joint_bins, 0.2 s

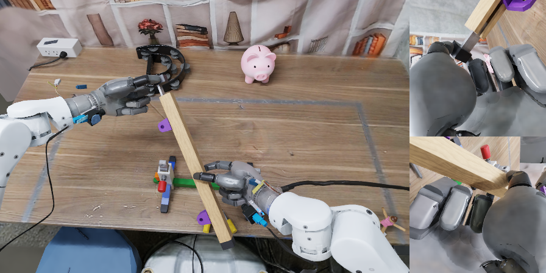R joints -63 -41 -15 -146 70 -58 -34, 388 20 176, 4 97 -24, -59 22 78, 26, tips -37 -147 233, -36 -183 234, -9 -140 134, 11 -142 126, 27 -153 114. L joints 43 38 1 -104 -56 52 -22, 575 119 294, 0 -97 24, 60 -19 -78, 26, tips -39 151 227, -39 186 228, -13 148 138, 9 151 137, 24 157 119. Camera 111 -3 786, 53 2 -85, 3 -100 0

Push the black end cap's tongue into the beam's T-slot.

128 128 128 128 128 128 128 0 128 128 128 128 128 128 128 128 128 128 128 128 128 128 128 131 128 127 125 128 127 129 0 128 128 128 128 128 128 128 128 128 128 128 128 128 128 128
